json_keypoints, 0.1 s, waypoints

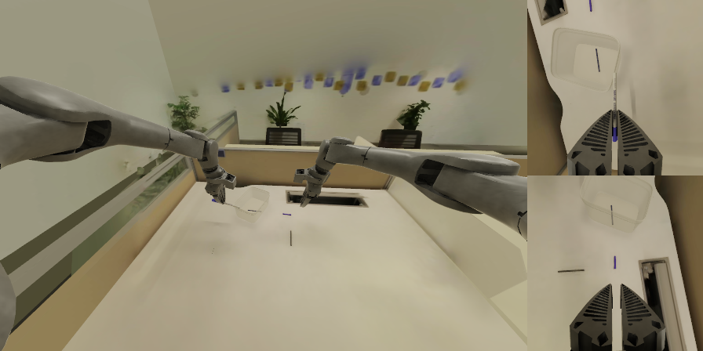R 638 -175 117, 18 16 -97, 97 -20 14, 18. L 639 244 133, 23 2 -97, -94 25 -22, 8. Base. Camera 47 26 672, 84 0 -54, 0 -100 -1
{"right": {"points": [616.3, -193.2, 233.4, 618.9, -170.7, 114.0, 656.1, -178.5, 119.5]}, "left": {"points": [611.1, 241.9, 249.6, 625.5, 247.4, 129.8, 651.9, 240.3, 135.9]}, "base": [0.0, 0.0, 0.000]}

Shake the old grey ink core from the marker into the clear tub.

{"right": {"points": [616.6, -192.8, 233.9, 618.5, -170.2, 114.4, 656.6, -178.3, 120.0]}, "left": {"points": [611.0, 251.8, 238.8, 625.6, 251.3, 119.2, 644.7, 246.6, 123.3]}, "base": [-0.9, 0.2, 0.000]}
